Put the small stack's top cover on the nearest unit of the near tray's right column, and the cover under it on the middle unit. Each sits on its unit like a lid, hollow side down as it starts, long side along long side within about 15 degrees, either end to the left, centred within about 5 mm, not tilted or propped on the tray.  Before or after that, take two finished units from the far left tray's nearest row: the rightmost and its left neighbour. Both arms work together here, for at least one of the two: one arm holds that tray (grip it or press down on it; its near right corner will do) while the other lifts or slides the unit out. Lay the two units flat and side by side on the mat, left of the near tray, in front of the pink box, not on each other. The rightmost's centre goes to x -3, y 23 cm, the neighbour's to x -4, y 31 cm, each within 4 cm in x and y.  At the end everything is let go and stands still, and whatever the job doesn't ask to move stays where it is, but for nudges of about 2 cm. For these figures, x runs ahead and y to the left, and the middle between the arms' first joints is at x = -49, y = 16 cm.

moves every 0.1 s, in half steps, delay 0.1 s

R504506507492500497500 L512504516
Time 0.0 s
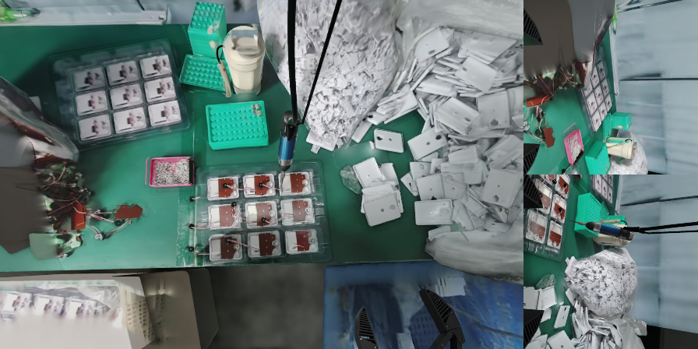C574 R552641247474527593596499527094e547664124 L386643243525529592596501473095e392663119

R509512513487500495500 L524506531
R512516525478500491500 L548510557
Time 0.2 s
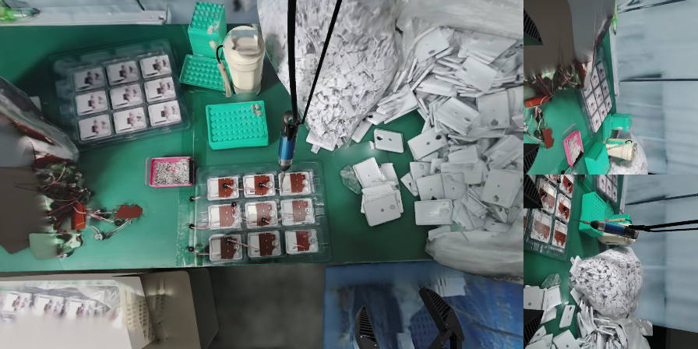C574 R553642248475531592596499527094e550664127 L387643245525529593597501474095e392664120

R516528532466500490500e607478608 L561514575e464508558
R520526541462498485495e649434607 L578518591500504500495e462510577
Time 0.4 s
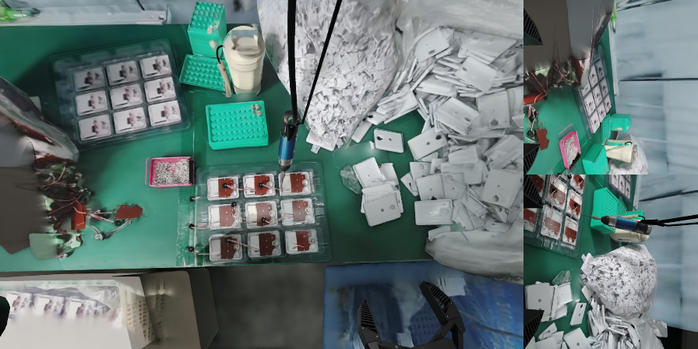C574 R554646250476542588596499527094e558663135 L392645251524529593597501475095e390665125

R529530546459500485495 L581522596500502500495
R540540545449502483495e669342590 L584522599497500499495
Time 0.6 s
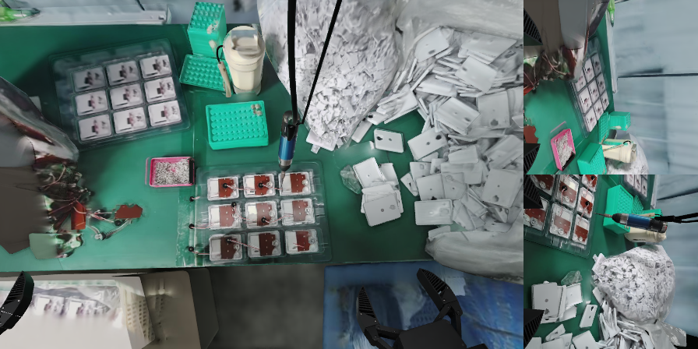C574 R554648254477551583596499528093e570657144 L398647260523529593597501475094e387666133

R546546549441502480495e660312606 L583524600495500498495
R552548550436504478494e646270611 L575524603495496498495e519508615
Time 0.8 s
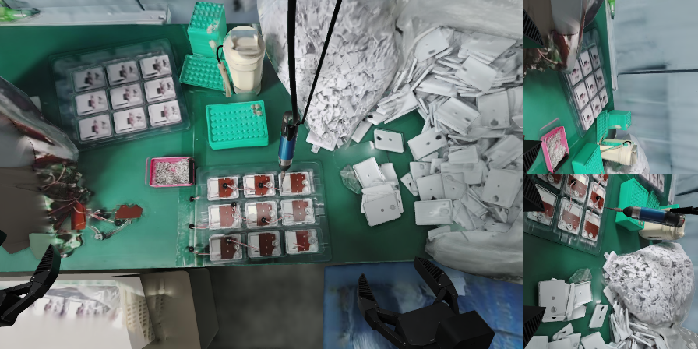C574 R555652257478561576596498529090e582647150 L406650270522530593597501476090e388668144

R563550551432508475495e617232610 L572530605493492499500e529502613
R572554547437510476494e543318633 L572536605488490499495
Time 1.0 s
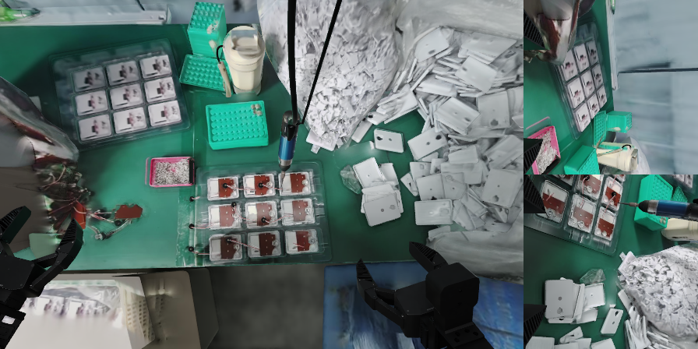C574 R556655262480574564595498532087e593630160 L412652281519532593598500480088e390669155

R572558542437510476500e485398655 L567536608487488500500
R570556548437510476495e458400668 L562536608484484499500
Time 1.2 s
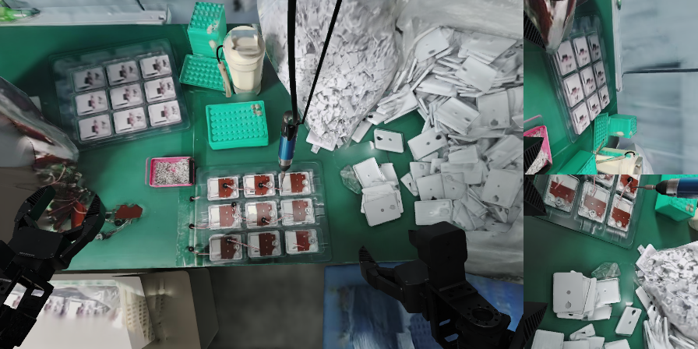C574 R559660266485585551595498531084e597617170 L419657291515537592599499484085e396669166

R564550558436506474500e436370677 L558540608482480500500
R560566567443504475500e424382667 L558542608481480498500e563458605
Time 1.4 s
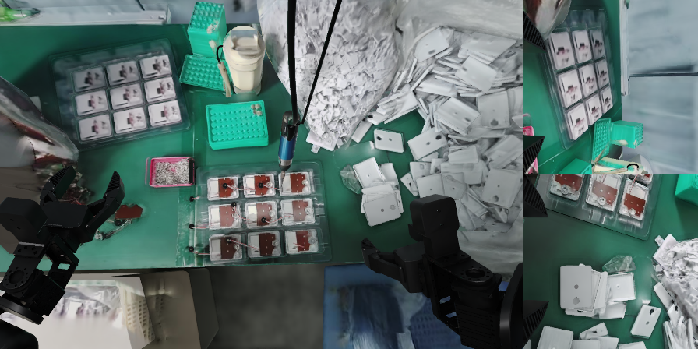C574 R561665269487591539595500531081e594613180 L424661302508542590600499492084e404667177

R570578575450506471500e409404659 L554544609479480499500e548444606
R573566567464508473500e420424622 L545546609480478501500
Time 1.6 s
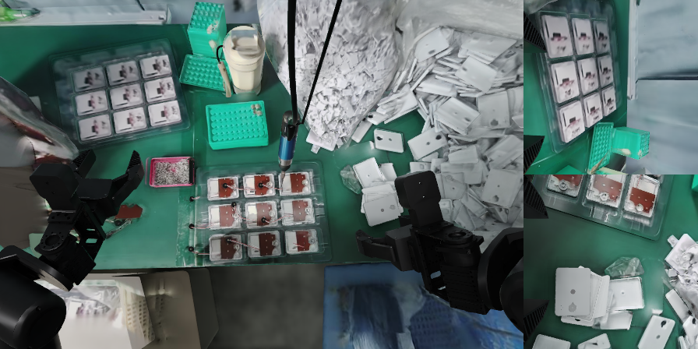C574 R561671273488596527595503532080e590608191 L429666313501548588600498500084e410663187

R562546554480506478500e440446581 L554544609479478499500
R538516528494504487500e474468533 L545544600480480501495
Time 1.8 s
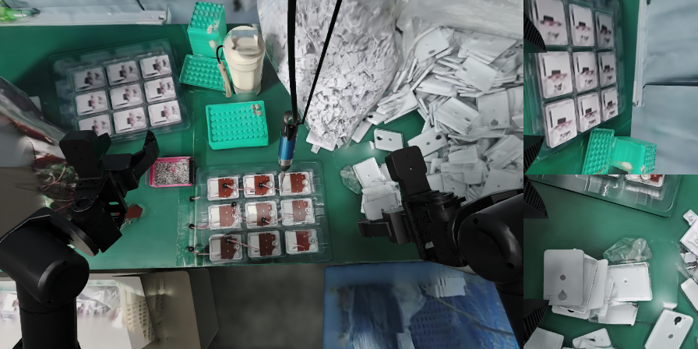C574 R566678279496598517595499530080e584602201 L434671324494554584600497509084e414655198

R513506505 L535536594482480504495
L522526567487486504495
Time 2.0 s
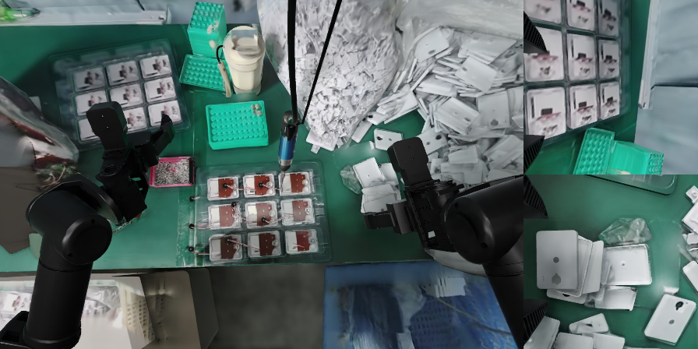C574 R569679280499599515596496529080e581599204 L439676334489560579599497516082e415644209

L504514549490488507500
L495504527496494506500
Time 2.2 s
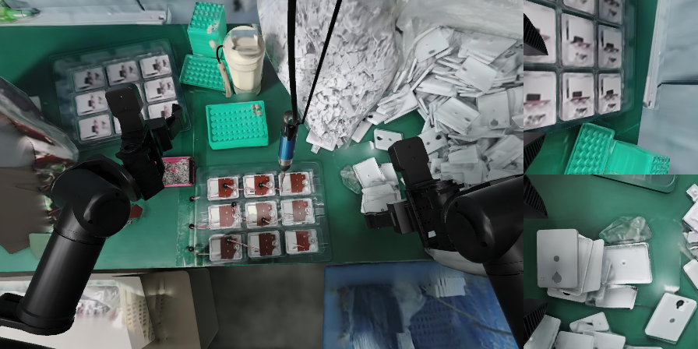C574 R570679281500599515596496529080e581599204 L443679339487564575598496520079e417632216

Re502488499 L478492513501496511500
Re502488499 L490500503
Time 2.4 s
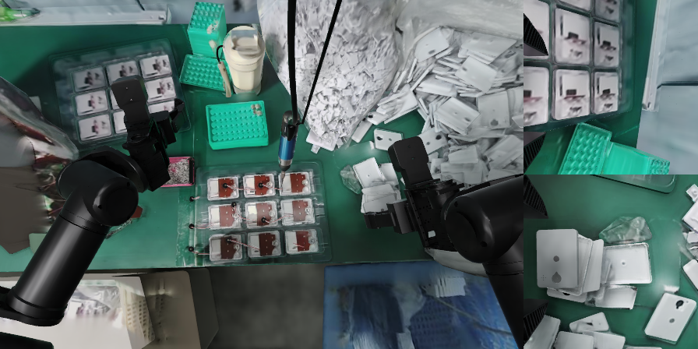C574 R569679281499599515596496529080e581599204 L442678342483564575598499522079e418625220

hold
hold
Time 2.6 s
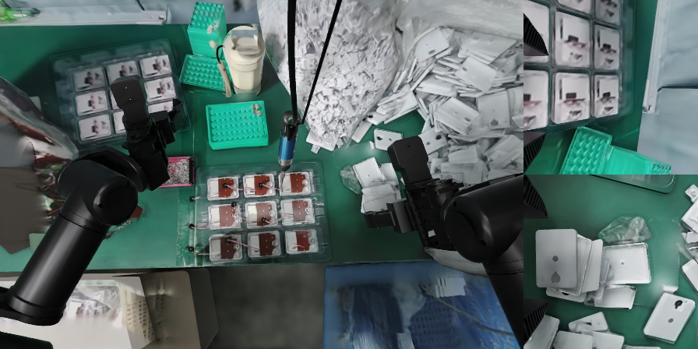C574 R569679281500599515596496529080e581598204 L441679342483564575597500523079e418625220

hold
hold
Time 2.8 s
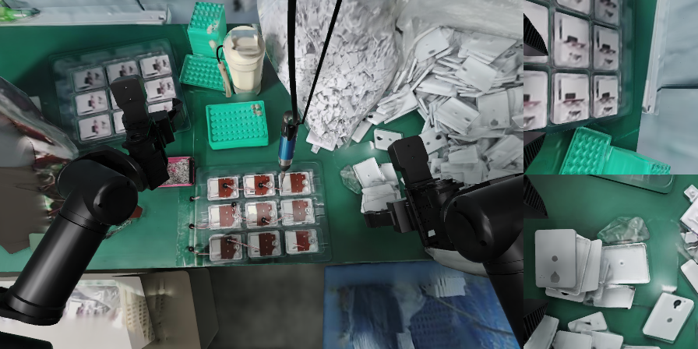C574 R569679281500599515596496529080e581598204 L441679342482564575597500523079e418625220

hold
hold
